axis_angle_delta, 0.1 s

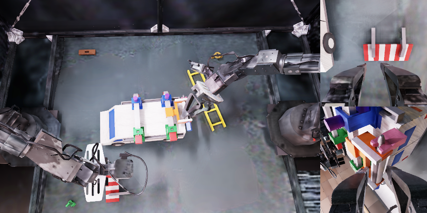R 25 -68 135, -41 70 -58, 12 -59 -80, 25. L -135 192 70, 1 -15 -99, -100 -6 0, 25. Camera -188 29 822, 34 -2 -94, -3 -100 1

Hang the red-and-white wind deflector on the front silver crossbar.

right position: 1.0 0.1 0.1; rotation: 0.20 -0.16 -0.97 1.5; gripper: 3.0
left position: 0.0 0.0 0.0; rotation: 0.79 -0.62 -0.01 0.1; gripper: 2.6
